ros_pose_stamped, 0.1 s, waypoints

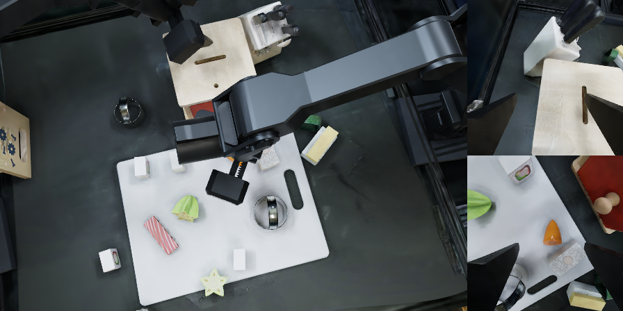R 32 -59 74, 9 7 -99, 83 -56 3, 86. L 265 -44 145, 2 -60 -80, -99 -11 6, 86. Camera -119 -11 704, 23 -6 -97, -25 -97 0
right_pose: {position: {x: 0.0317, y: -0.0587, z: 0.0742}, orientation: {x: -0.882, y: -0.468, z: -0.054, w: 0.010}}
right_gripper: {position: 0.0857}
left_pose: {position: {x: 0.2652, y: -0.0442, z: 0.1453}, orientation: {x: 0.713, y: -0.626, z: 0.215, w: 0.229}}
left_gripper: {position: 0.0859}

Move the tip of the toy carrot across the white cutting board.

right_pose: {position: {x: 0.0329, y: -0.0593, z: 0.0645}, orientation: {x: -0.886, y: -0.461, z: -0.048, w: -0.005}}
left_pose: {position: {x: 0.2652, y: -0.0442, z: 0.1452}, orientation: {x: 0.713, y: -0.626, z: 0.217, w: 0.228}}
left_gripper: {position: 0.0860}
